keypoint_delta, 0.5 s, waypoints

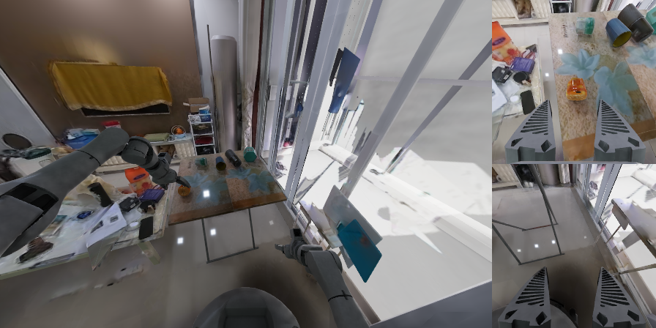R 251 834 408, 0 85 53, 100 0 1, 119. L -371 547 579, 3 91 41, 99 -7 8, 112. Base. Camera 645, 1 55 83, 100 -2 0

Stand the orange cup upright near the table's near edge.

R500500500 L508520516481508490507497499 B500500500
